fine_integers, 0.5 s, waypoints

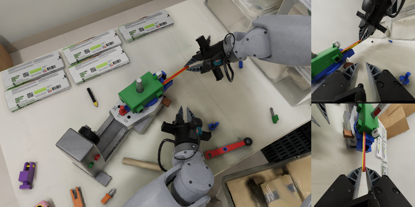R 503 -295 113, 45 57 -69, 76 16 63, 8. L 385 -215 85, 83 -44 -33, -53 -80 -28, 18. Camera 117 23 809, 41 -21 -89, -47 -89 0
50285,-29494,11252,15943,23450,12154,775,38483,-21472,8467,22894,-9562,17494,1799

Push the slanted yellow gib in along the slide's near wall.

50068,-28537,11101,15933,23594,12169,0,38492,-21453,8496,22912,-9556,17484,1873
